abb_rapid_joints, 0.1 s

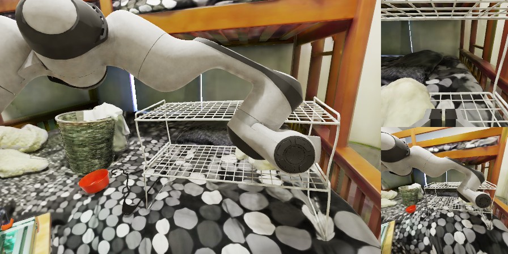R joints 12 46 -37 -91 115 111 -78, 776 -89 245, 71 63 -30, 66 -75 0, 3. Camera 251 -450 491, 50 82 -30, 85 -53 -4
MoveAbsJ [12.4,46.1,-36.6,-91.3,115.2,110.5,-78.1], vmax, fine, tool0;
g_MoveTo 3.0;

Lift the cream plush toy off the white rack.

MoveAbsJ [12.5,47.6,-36.4,-89.8,116.3,112.1,-77.4], vmax, fine, tool0;
g_MoveTo 0.0;
